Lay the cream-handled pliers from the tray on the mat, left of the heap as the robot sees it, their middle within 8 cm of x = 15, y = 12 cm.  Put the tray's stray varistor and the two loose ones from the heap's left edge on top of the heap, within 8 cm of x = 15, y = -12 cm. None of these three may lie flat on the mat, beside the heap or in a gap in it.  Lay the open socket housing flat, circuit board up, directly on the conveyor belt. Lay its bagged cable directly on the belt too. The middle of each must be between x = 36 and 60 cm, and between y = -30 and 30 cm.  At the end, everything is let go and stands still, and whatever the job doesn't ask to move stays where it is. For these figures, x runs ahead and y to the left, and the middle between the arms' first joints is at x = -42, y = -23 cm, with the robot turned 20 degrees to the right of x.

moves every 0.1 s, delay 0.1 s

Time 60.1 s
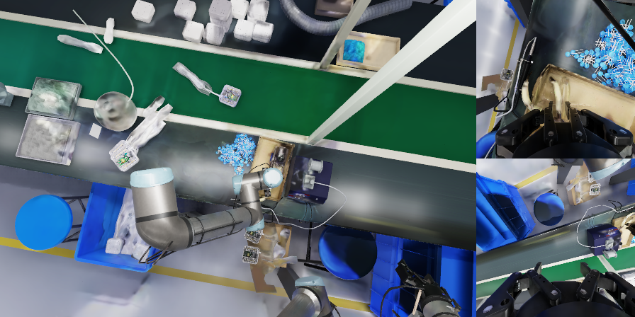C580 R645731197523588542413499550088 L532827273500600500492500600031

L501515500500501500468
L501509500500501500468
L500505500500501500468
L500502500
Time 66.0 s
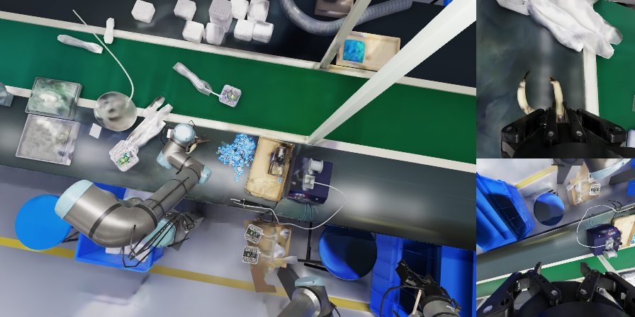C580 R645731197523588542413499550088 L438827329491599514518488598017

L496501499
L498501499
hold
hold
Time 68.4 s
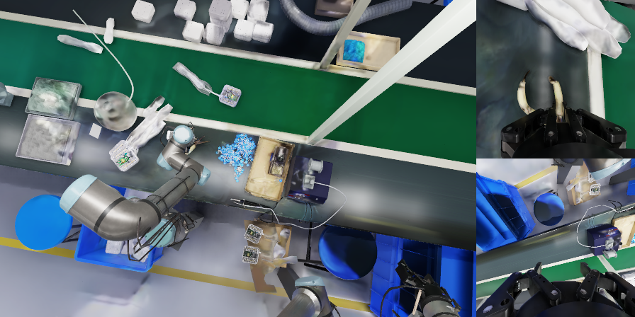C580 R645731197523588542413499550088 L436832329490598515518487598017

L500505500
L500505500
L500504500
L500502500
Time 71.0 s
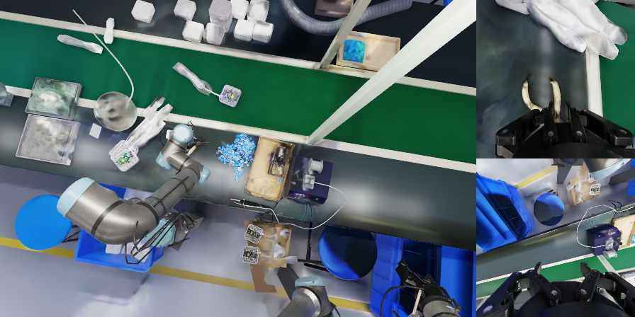C580 R645731197523588542413499550088 L436829329490599514518488598032

L500492500
L500496500
L500498500
hold
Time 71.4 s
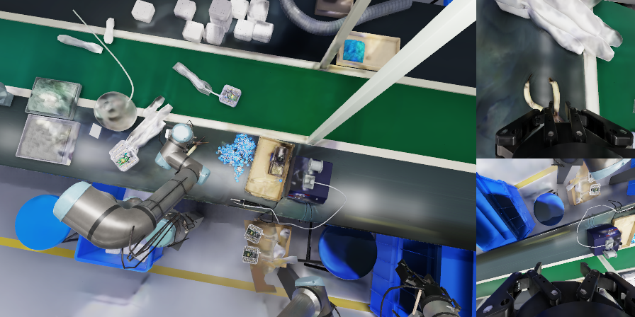C580 R645731197523588542413499550088 L436826329490599514518488598032

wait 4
L505501499500499499500
L518502495499496498500
L536504489497491495500
L555505481495486493500
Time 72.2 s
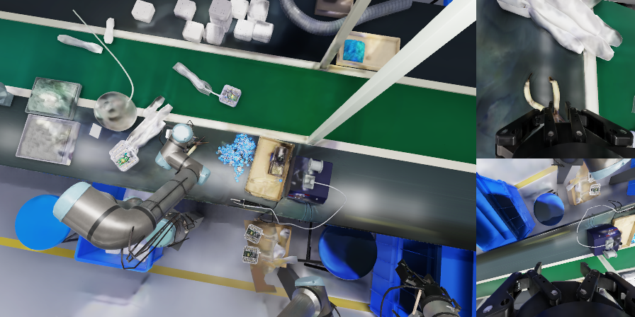C580 R645731197523588542413499550088 L438826329491599514517488598032

L570506473493482492500
L579506466491479492500
L579506462490478492500
L571505463491480494500
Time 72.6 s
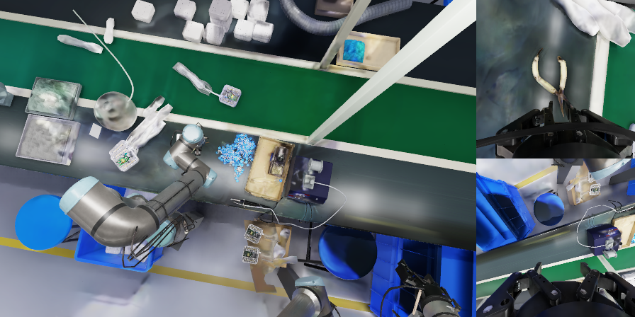C580 R645731197523588542413499550088 L451827324495599509505491599032

L555504469492484496500
L536502478495489497500
L521502486497494499500
L511501493498497499500
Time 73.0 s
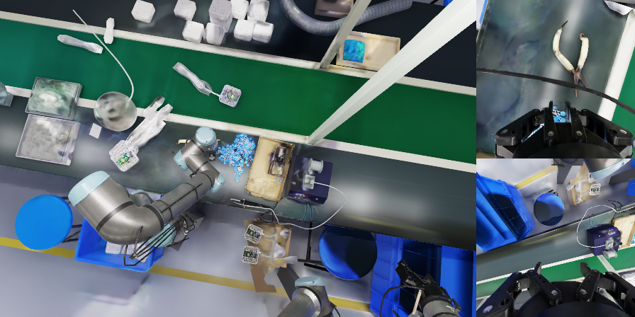C580 R645731197523588542413499550088 L468828316500600501488499599032

L505501496
L502501498
hold
hold
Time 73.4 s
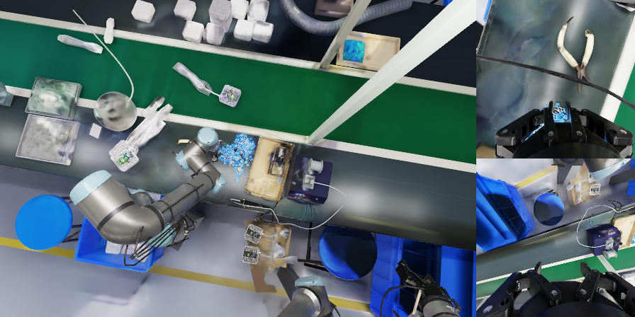C580 R645731197523588542413499550088 L469828314500600500487500599032

hold
hold
L500502500500503500488
L500504501500505500488
L500507501500509500488
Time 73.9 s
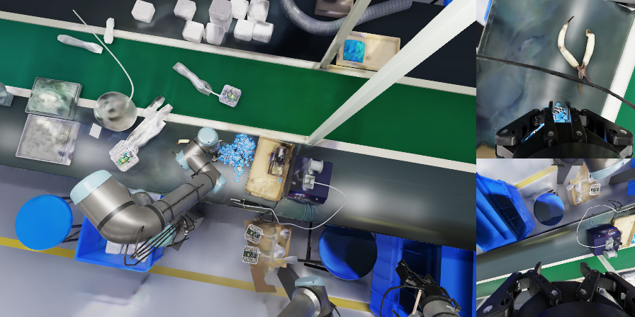C580 R645731197523588542413499550088 L470829314500600500487500599032

L500509501500512500490
L499513500500511500495
L499516500500508500500
L499515499500505500500
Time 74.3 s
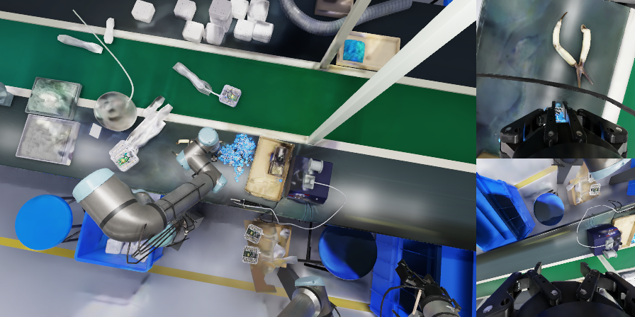C580 R645731197523588542413499550088 L470830314500600500495500600020

L499513499
L499510499
L499508500
L499506500
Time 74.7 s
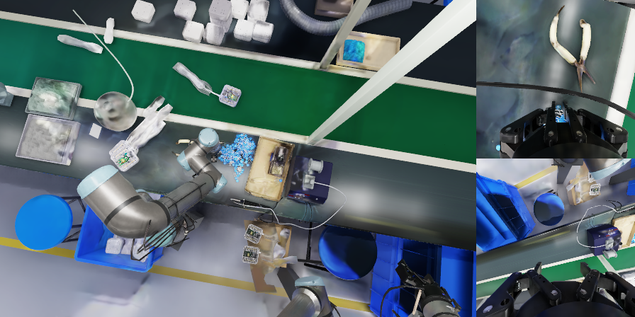C580 R645731197523588542413499550088 L470834314500600500498500600020

L499504500
L499502500
hold
L499501500500500500480
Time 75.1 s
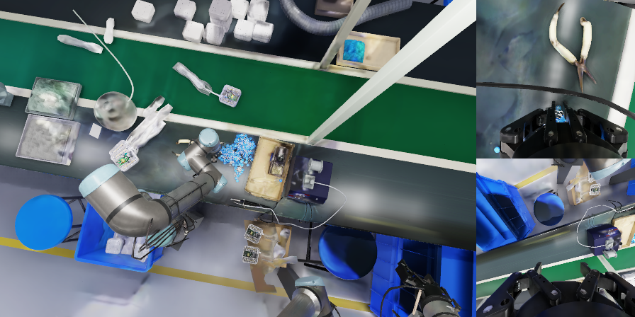C580 R645731197523588542413499550088 L470835314500600500499500600020

L499501499500500500480
L499501500500500500480
L499500500
L499500500500500500488
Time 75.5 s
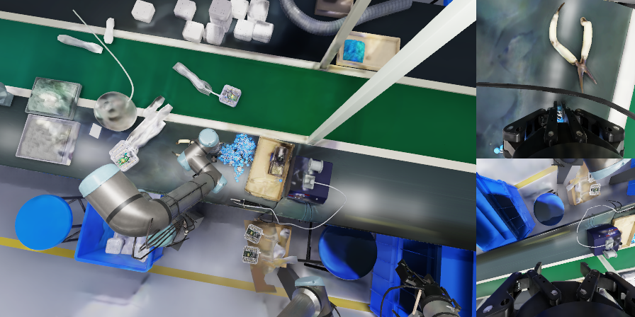C580 R645731197523588542413499550088 L470835314500600500499500600012

L499500500500500500488
L500500500500500501488
hold
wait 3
L500494500
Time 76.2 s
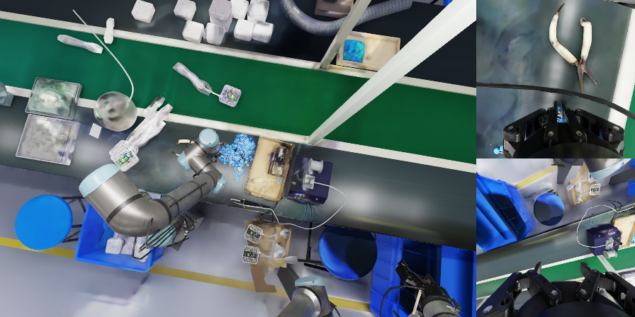C580 R645731197523588542413499550088 L470835314500600500499500600012

L500488500
L500486500
L502481501
L502479501
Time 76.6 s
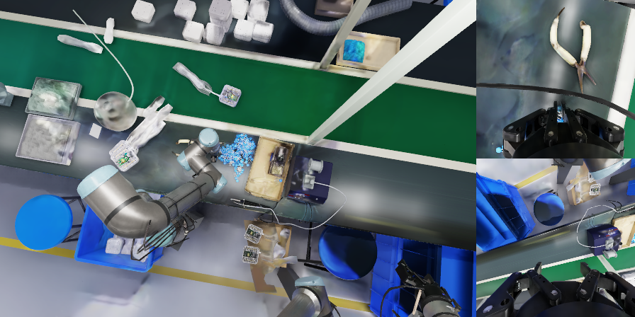C580 R645731197523588542413499550088 L469833314499600499499501600012

L502476501
L502475501
L502475501
L502480501
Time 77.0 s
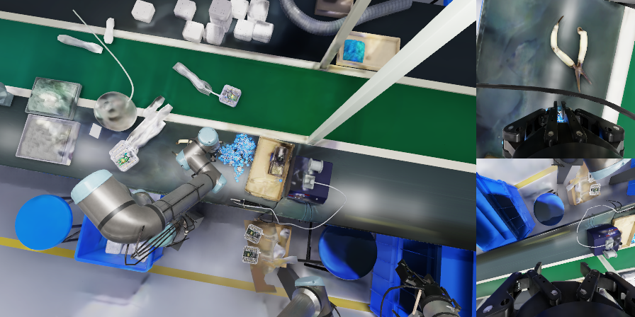C580 R645731197523588542413499550088 L469828314499600499499501600012

L502486501
L502491501
L502495501
L502497501
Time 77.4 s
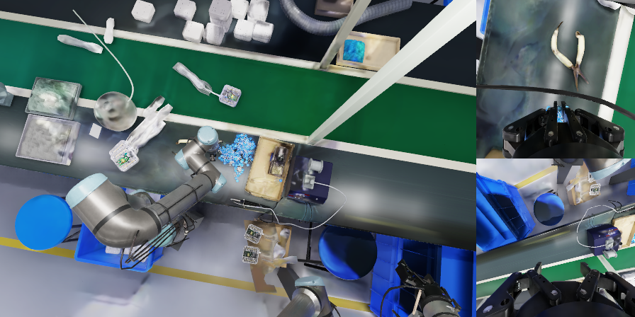C580 R645731197523588542413499550088 L469825314499600499499501600012

L502498501
L501499501
hold
hold
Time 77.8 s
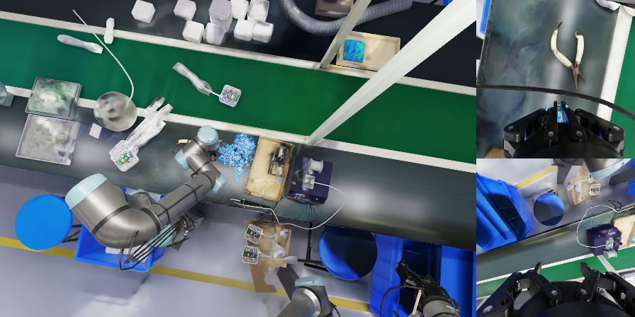C580 R645731197523588542413499550088 L469824314499600500499500600012

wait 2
L523503507
L574511518
L624522523
L614521520
L611524514
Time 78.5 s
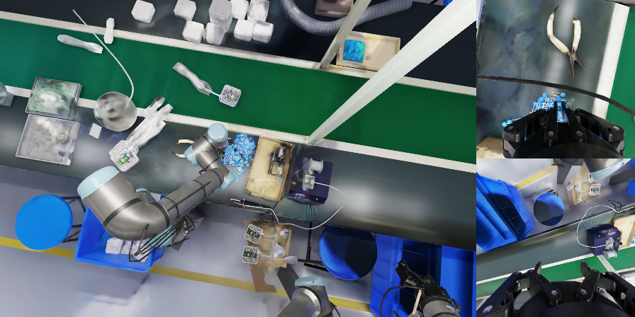C580 R645731197523588542413499550088 L484826318500600500499500600012

L576518507
L549513503
L527508501
L513504500
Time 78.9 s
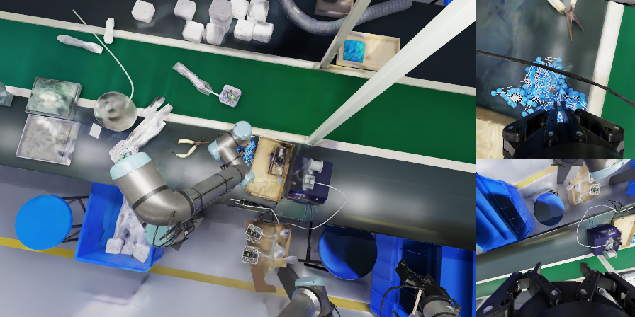C580 R645731197523588542413499550088 L505830321500600500499500600012

L506502500
L503501500
L501501499
hold
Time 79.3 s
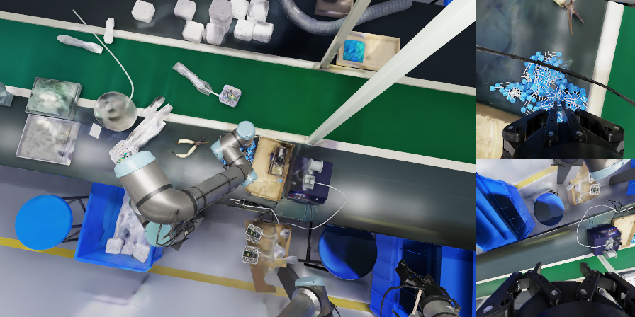C580 R645731197523588542413499550088 L507831321500600500499500600012

hold
hold
hold
L499500500500500500520
L499500500500500500520
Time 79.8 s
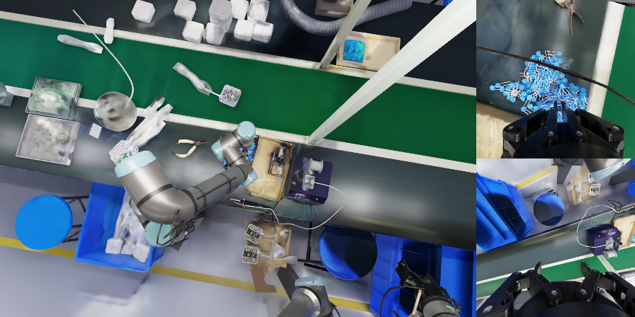C580 R645731197523588542413499550088 L507831321500600500499500600012

L499500500500500500520
L499500500500500499520
L500500501500500499517
L500499501
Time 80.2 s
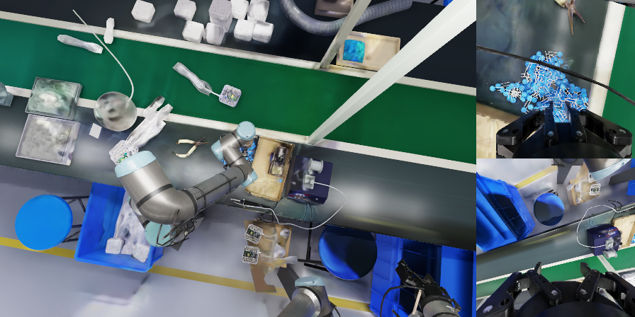C580 R645731197523588542413499550088 L507831320500600500499500600031

hold
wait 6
L500495500
L500489500
L500485500
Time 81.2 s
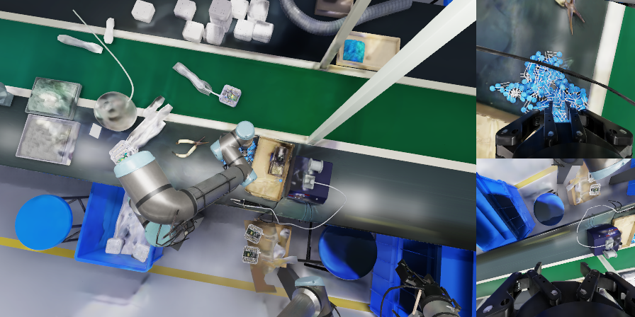C580 R645731197523588542413499550088 L507831321500600500499500600031

L501482500
L501486500
L501490500
L501494500
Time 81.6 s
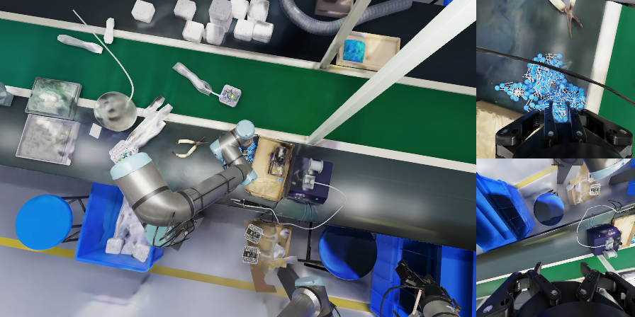C580 R645731197523588542413499550088 L507827320500600499499501600031

L501496500
L501498500
hold
hold
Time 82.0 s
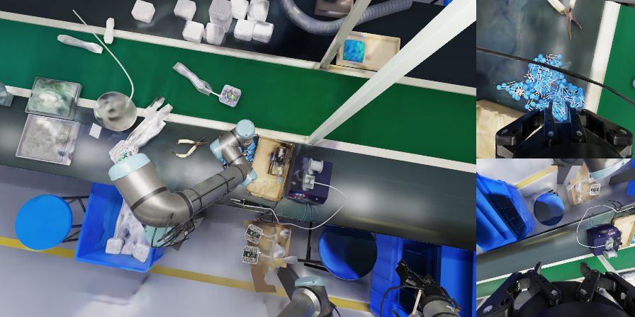C580 R645731197523588542413499550088 L507826320500600500499500600031

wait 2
L498501501500501500500
L494501502500505500500
L487502503500509500500
L478502503500515501500
L470503504500521501500
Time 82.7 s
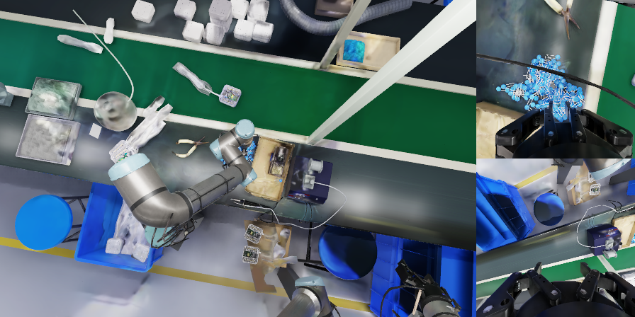C580 R645731197523588542413499550088 L506826321500600500502500600031

L463503504500526500500
L457503504500530500500
L452503503500533500500
L449504502500535500500
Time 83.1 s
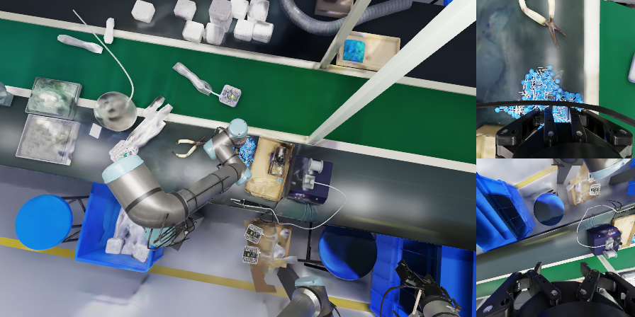C580 R645731197523588542413499550088 L498826322500600500522500597031

L448504501500536500500
L449504500500536500500
L451504499500535500500
L455504498500532500500
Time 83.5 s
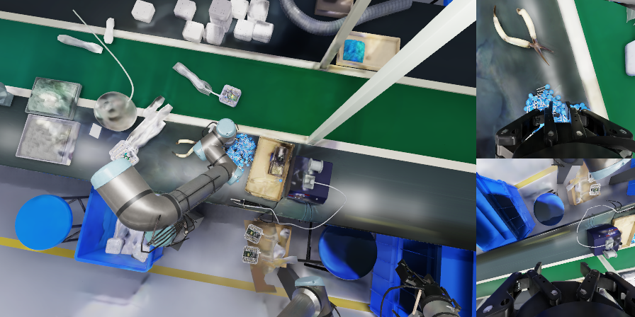C580 R645731197523588542413499550088 L486827322500600500550500587031

L460504498500529500500
L467503498500524500500
L475503498500517500500
L483502498500511500500
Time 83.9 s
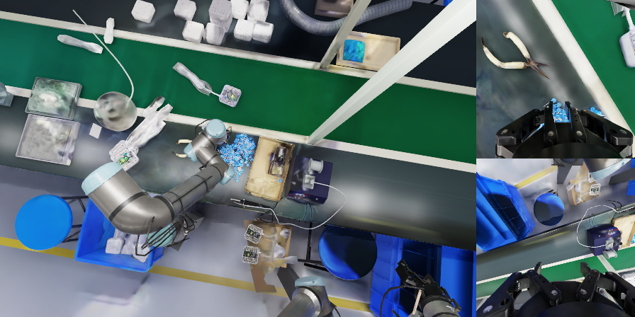C580 R645731197523588542413499550088 L477828322500600500570500572031

L490501499500506500500
L494501499500503500500
L496501499
L497501499
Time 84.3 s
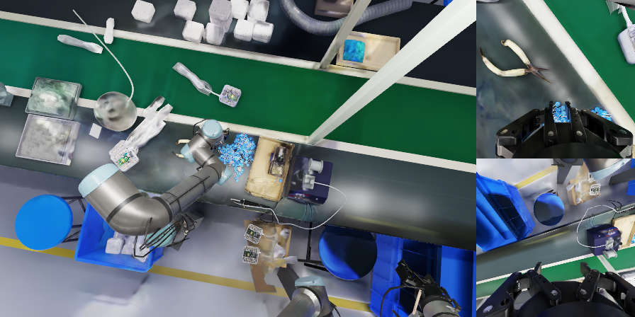C580 R645731197523588542413499550088 L474828322500600500575500567031

L498501499
hold
hold
hold
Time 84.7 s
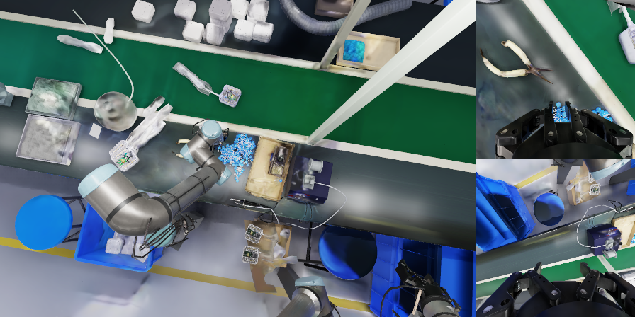C580 R645731197523588542413499550088 L473828322500600500575500566031

hold
L501504501500500500488
L501509501500501500488
L501514501500501500488
L501519501
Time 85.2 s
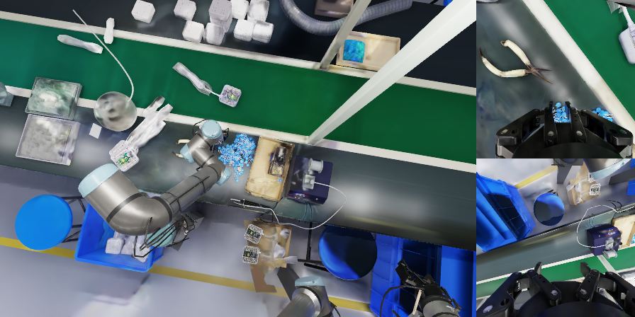C580 R645731197523588542413499550088 L473829322500600500575500566028

L500517500500500501495
L500514500
L500511500
L500509500
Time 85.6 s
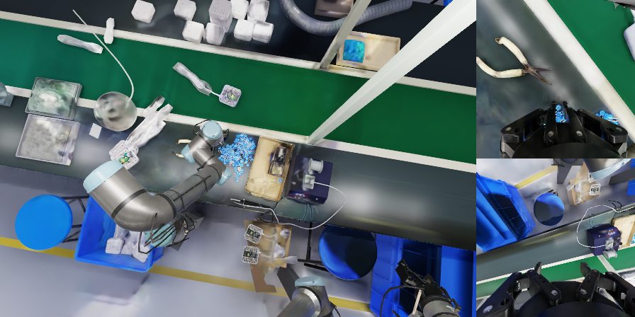C580 R645731197523588542413499550088 L473833322500600500575500566019

L501507500
L501505499
L501503499
L501502499
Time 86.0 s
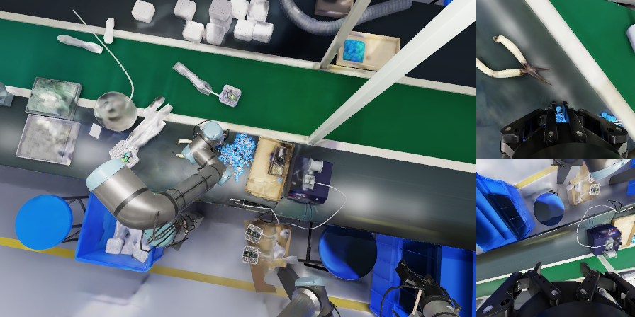C580 R645731197523588542413499550088 L473834322500600500575500566020

L500501499500501500480
L500501500500501500480
L500501500500501500480
hold
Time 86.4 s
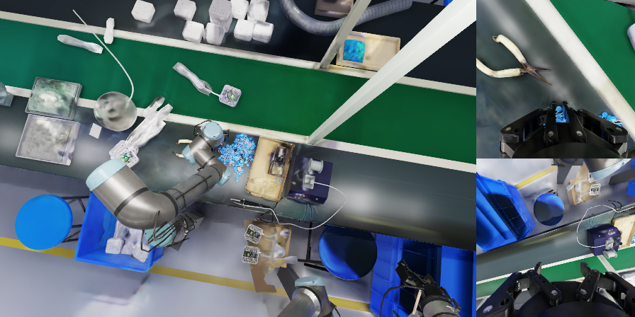C580 R645731197523588542413499550088 L473835322500600500575500566020

L500501500500500500488
L500500500500500500489
L500500500500500500489
L500500500500500500489
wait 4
L500494500
L500488500
L500486500
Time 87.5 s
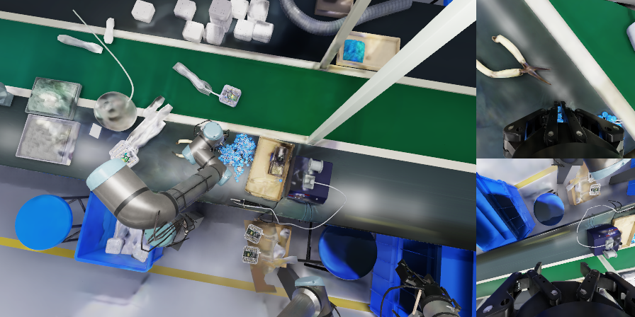C580 R645731197523588542413499550088 L473835322500600500576500565011

L501481501
L501479501
L501476501
L501475501
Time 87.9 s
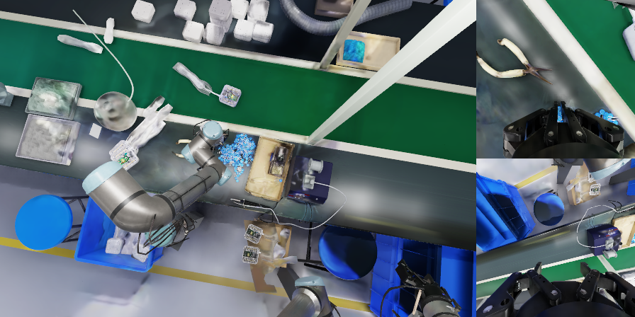C580 R645731197523588542413499550088 L473831322499600500576500565011

L501474501
L501480501
L501486501
L501491501
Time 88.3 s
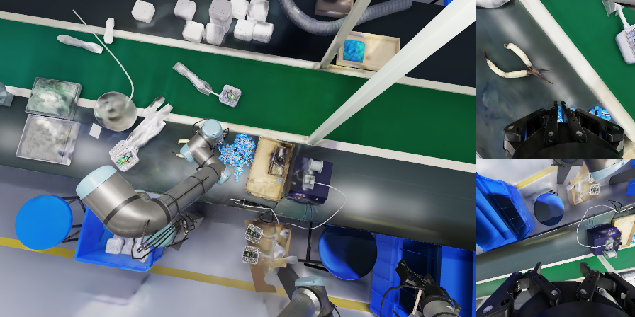C580 R645731197523588542413499550088 L473826322499600500576500565011

L501494501
L501496501
L501497501
hold
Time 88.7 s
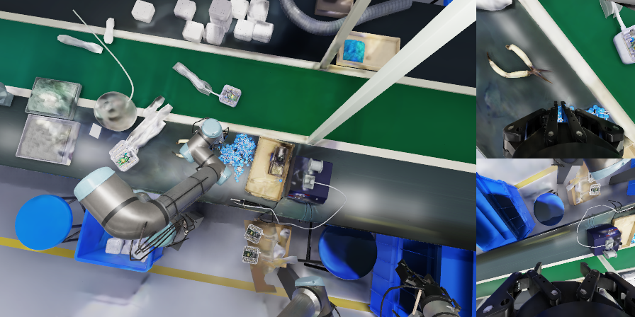C580 R645731197523588542413499550088 L473824322500600500576500565011

hold
hold
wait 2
L527507500
L579521496
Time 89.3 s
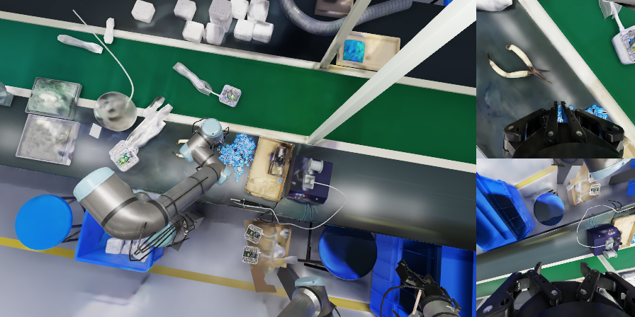C580 R645731197523588542413499550088 L474824322500600500575500566011

L606529491
L594526491
L567520491
L538512493
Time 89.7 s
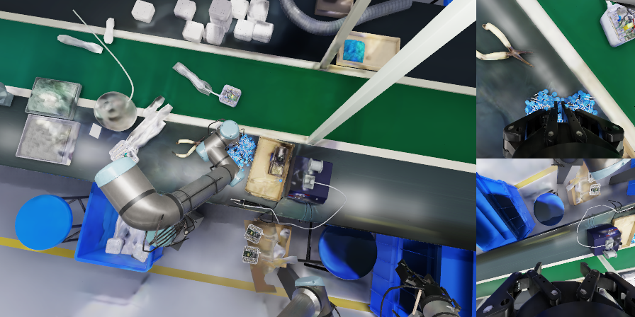C580 R645731197523588542413499550088 L493829321500600500575500566010

L519506496
L509503498
L504502499
hold
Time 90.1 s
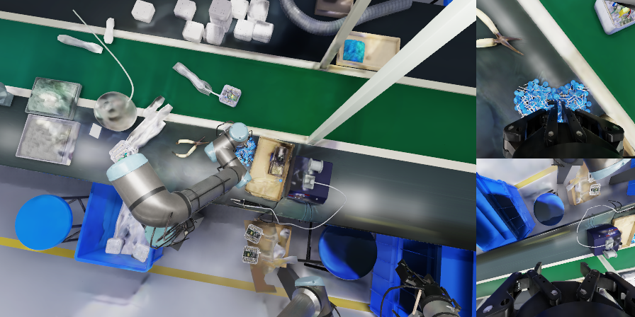C580 R645731197523588542413499550088 L500831320500600500575500566010

hold
hold
hold
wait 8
L500500500500500500522
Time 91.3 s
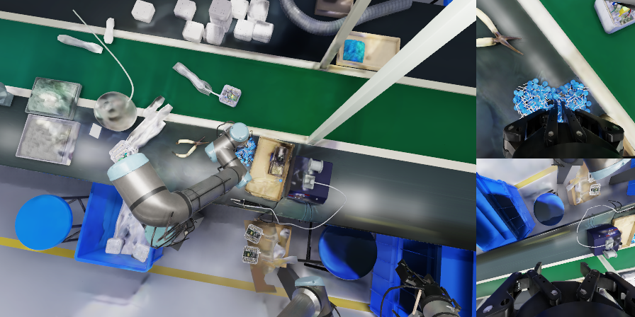C580 R645731197523588542413499550088 L500831320500600500575500566010

L500500500500500500522
L500500500500500500522
L500500500500500500522
L500500500500500500518
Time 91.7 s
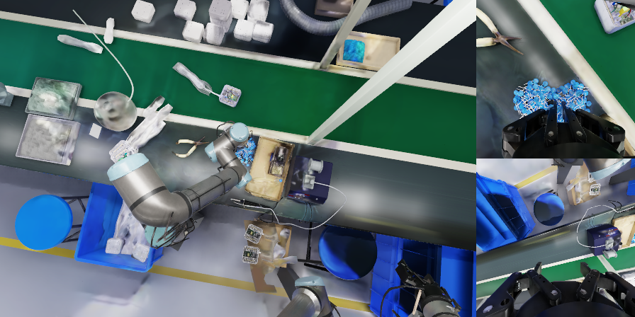C580 R645731197523588542413499550088 L500831320500600500575500566021

hold
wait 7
L500494500
L500488500
L500487500
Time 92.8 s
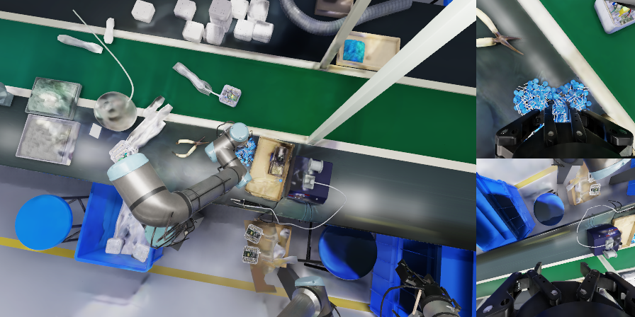C580 R645731197523588542413499550088 L500831320500600500575500566032

L501483501
L501480501
L501478501
L501479501
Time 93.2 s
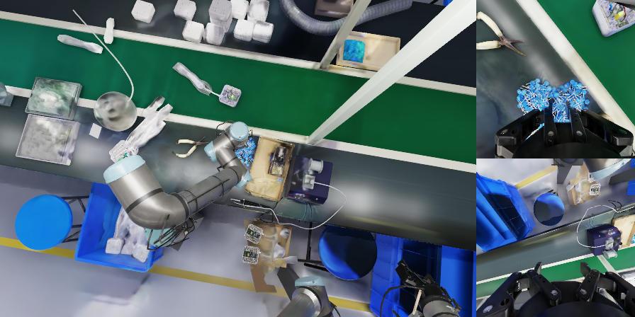C580 R645731197523588542413499550088 L500827320500600500575500566032

L501479501
L501479501
L501484501
L501489501
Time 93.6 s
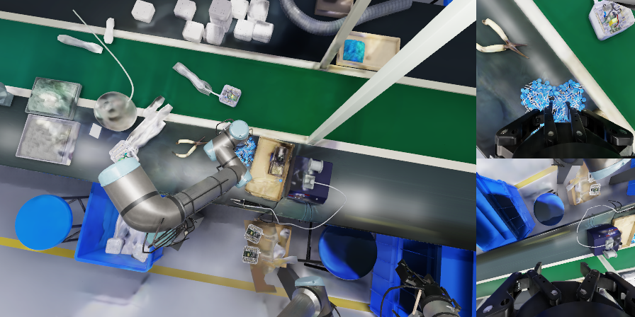C580 R645731197523588542413499550088 L500822320500600500575500566032

L501493501
L501496500
L501498500
hold
